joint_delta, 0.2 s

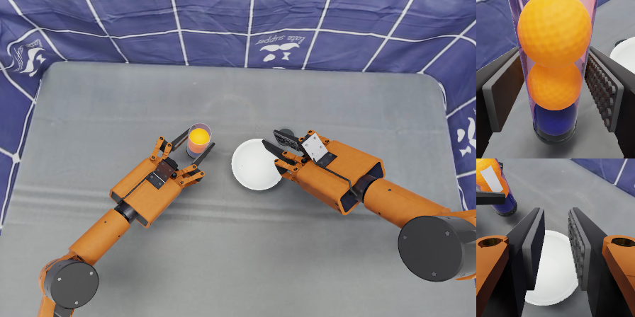R joints -4 111 -56 -87 11 48 131, 497 18 178, 59 50 -64, 65 -76 1, 18. L joints -75 -99 102 -102 -40 31 69, 527 159 113, 77 -55 -34, -63 -75 -21, 41. Camera 285 90 723, 32 -1 -95, -1 -100 1

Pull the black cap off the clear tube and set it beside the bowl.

R498497498502500499501499 L501500498500500498501481
